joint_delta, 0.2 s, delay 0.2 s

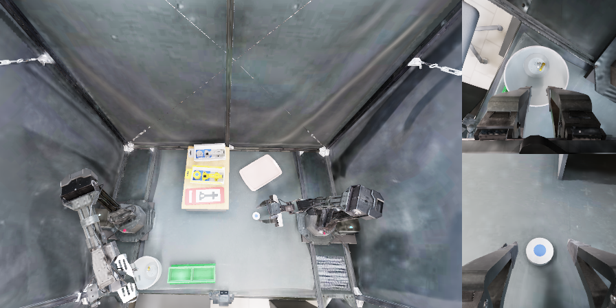R joints -24 -6 75 -42 -40 13, 36 -169 47, -8 83 -56, 99 13 5, 55. L joints -62 -17 30 1 78 87, -226 350 173, 2 1 -100, 87 50 2, 19. Camera -164 1 1135, 44 -2 -90, 1 -100 3

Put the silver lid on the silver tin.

R499512502499500500501 L500500500500500500501
